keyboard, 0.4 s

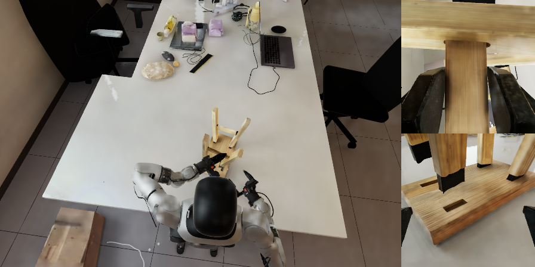R 196 980 363, -52 9 85, 86 1 52, 77. L 123 880 419, 87 3 50, -14 97 19, 26. Camera 1057, 2 86 52, 100 -3 0

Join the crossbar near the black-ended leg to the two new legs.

R> a19 f8 w1 L> d1 f7 k1 e1 l1 x26
